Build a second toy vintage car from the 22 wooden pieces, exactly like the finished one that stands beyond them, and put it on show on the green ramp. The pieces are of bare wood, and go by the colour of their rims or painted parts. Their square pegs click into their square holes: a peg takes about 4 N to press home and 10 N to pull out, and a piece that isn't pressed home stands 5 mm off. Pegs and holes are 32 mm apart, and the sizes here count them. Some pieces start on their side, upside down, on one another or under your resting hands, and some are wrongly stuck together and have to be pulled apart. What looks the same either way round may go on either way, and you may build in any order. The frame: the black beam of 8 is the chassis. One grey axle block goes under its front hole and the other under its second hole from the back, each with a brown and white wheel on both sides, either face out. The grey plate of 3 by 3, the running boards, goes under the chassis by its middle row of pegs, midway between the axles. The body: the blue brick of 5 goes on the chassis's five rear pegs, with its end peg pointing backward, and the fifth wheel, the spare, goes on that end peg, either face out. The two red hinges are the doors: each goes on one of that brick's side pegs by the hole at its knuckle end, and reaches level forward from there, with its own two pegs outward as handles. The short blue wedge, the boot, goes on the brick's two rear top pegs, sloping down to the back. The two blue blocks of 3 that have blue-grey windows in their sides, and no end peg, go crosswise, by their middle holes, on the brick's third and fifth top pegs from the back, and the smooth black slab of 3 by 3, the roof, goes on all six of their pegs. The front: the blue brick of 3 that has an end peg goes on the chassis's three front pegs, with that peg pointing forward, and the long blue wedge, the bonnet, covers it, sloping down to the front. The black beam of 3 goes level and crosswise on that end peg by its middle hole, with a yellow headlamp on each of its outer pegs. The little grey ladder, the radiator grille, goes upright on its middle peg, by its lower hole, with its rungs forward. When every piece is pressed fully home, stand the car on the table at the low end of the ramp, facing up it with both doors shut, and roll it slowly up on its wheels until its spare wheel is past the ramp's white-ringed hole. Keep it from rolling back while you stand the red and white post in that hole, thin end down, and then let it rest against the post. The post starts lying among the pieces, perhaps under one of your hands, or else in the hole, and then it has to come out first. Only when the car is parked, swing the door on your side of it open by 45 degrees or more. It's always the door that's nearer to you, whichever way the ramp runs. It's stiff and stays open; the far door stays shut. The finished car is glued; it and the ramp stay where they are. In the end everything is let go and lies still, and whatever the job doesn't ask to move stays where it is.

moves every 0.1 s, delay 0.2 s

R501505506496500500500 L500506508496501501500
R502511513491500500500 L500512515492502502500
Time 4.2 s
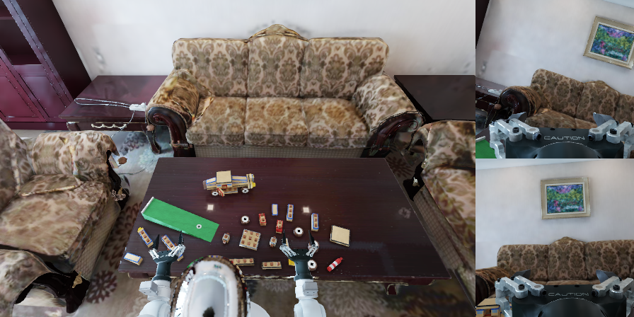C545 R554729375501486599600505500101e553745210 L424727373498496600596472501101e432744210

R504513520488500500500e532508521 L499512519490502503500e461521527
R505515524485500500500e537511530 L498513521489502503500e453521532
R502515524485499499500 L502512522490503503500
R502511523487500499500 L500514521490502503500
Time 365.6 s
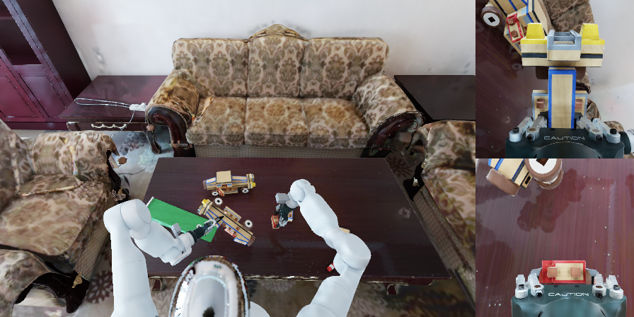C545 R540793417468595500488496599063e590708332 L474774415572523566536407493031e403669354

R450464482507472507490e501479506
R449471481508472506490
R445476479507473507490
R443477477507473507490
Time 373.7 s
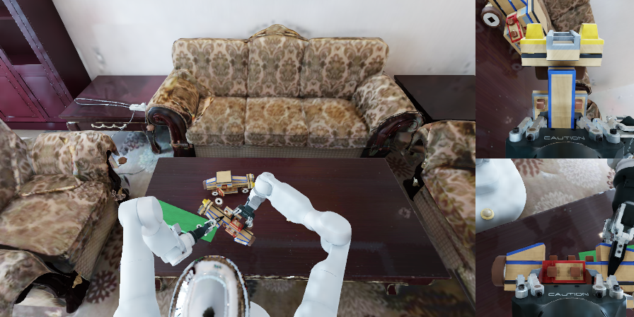C545 R489775402451585481420466549068e576693345 L473775415571524567538408494031e414667357

R503506499 L504495500
R502505499 L503496500
R502504499 L502497501
R506494501 L501498501
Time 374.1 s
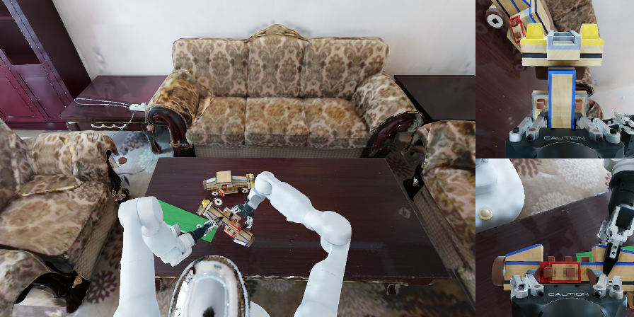C545 R488774402451585481420465549074e576692345 L473775415570524567538408494031e414668357

R510485504
R514477506
R515474507
R513477507
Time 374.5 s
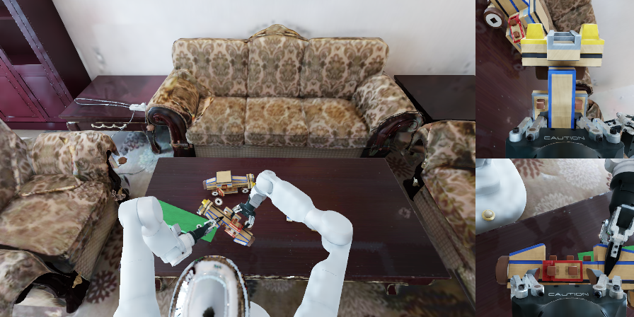C545 R491771402452585480420466549074e577691345 L473775415571524567538408494031e414667357

R511481506e504483499
R506490503e502485500 L491499499493500500490
R505497503 L481498499485499501490
L464497499475498504490
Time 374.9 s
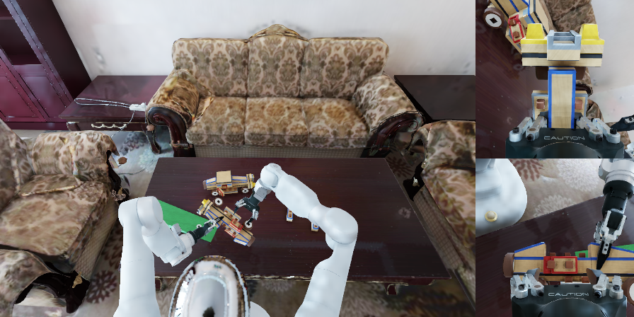C545 R495763404451585480420465549074e579686344 L473775414571525566537407496031e414665356

L455497496468499506490
L463499496470498506490
L475504496473497506490e486475484
Re500491500 L494512493478497505490e487488490
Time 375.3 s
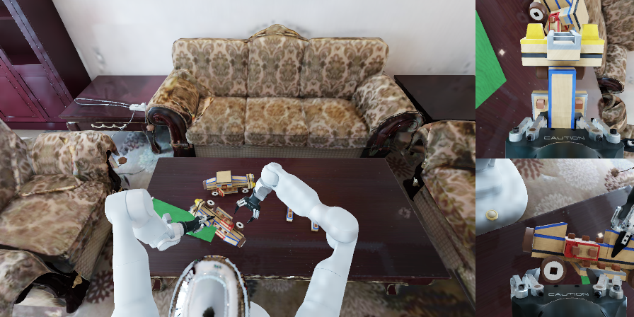C545 R496763404452585481420466549074e579684344 L461774413568552551541415532031e413649351

Re500490500 L507511497483496504490
L525518493477495507490
L535520493471493510490e527500507
L543517495471492512490e524507508
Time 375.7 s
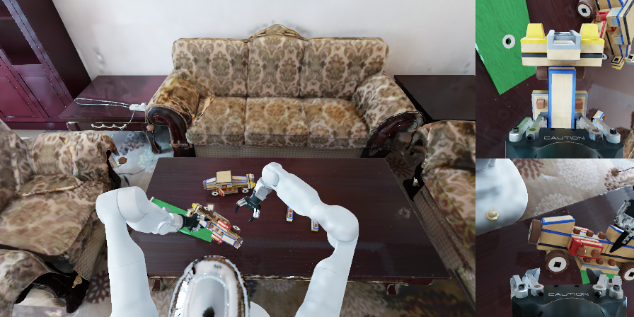C545 R496763405452585481420466549074e579682344 L459780410560573533545435561031e413643348

L543518496469489514490
L544517496472490514490
L540514498477491514490e525536516
L525514502485494509490e506536514
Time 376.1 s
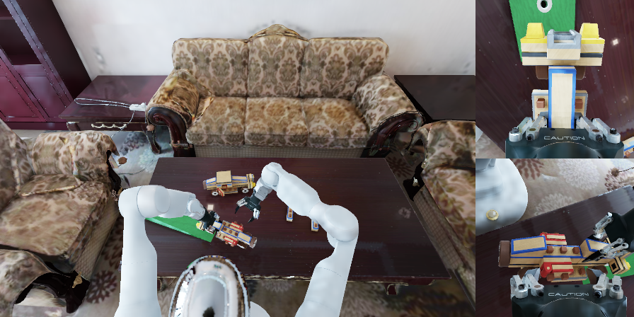C545 R496763404452585481420466549074e579682345 L474788406541591504542477588031e426647352

L516513504491495504490
Re500493500 L504515503496497503490
Re500493500 L502515500e489520505
L499510498e485514503
